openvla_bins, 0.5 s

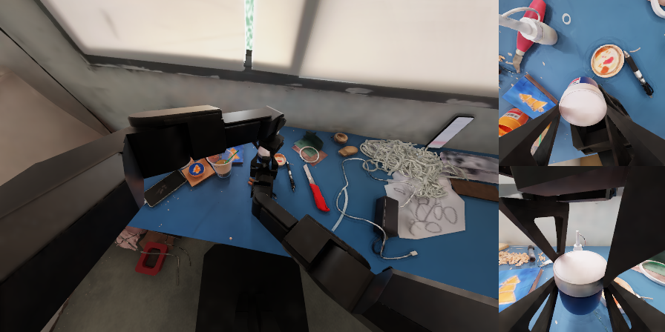R 65 -42 661, 13 -84 53, 99 12 -6, 60. L 64 -60 636, -1 51 86, 79 53 -30, 62. Base. Camera 614, 1 -51 -86

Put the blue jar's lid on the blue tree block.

128 127 128 128 128 128 51 128 128 127 129 76 39 55 128 128 128
